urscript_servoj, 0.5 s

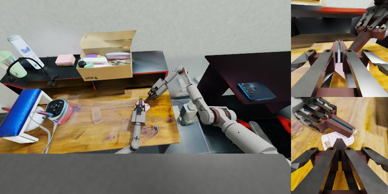R joints 148 -98 -84 -23 33 98 -112, 584 -13 43, -31 63 -71, 90 44 1, 0. L joints -81 -99 145 -72 106 54 -105, 586 24 52, 99 -7 -12, -7 -100 0, 4. Torso joints 625. Base. Head 0 55. Camera 114 -3 765, 58 -1 -82, 0 -100 1
servoj([2.5817, -1.7084, -1.4716, -0.4014, 0.5693, 1.7082, -1.9515]) # right
rq_move(255) # right
servoj([-1.4074, -1.7248, 2.5341, -1.2529, 1.8513, 0.9361, -1.8274]) # left
rq_move(241) # left
set_torso([0.625])
set_base([0.000, 0.000, 0.0000])
set_head([-0.0001, 0.9583])

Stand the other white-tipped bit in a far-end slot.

servoj([2.5765, -1.7104, -1.4780, -0.4097, 0.5642, 1.7092, -1.9505]) # right
servoj([-1.3464, -1.7223, 2.5374, -1.3870, 1.7887, 0.9173, -1.6997]) # left
rq_move(218) # left
set_base([0.000, 0.000, -0.0002])
set_head([0.0000, 0.9559])
